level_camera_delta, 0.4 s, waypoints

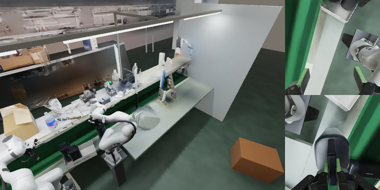R -543 1297 1129, -2 100 -3, -93 0 37, 17. L -995 1211 654, 7 99 12, 90 -1 -44, 91. Camera 1635, 0 60 80, 100 0 0

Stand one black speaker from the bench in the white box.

R498489499498500500484 L500500500500500500501
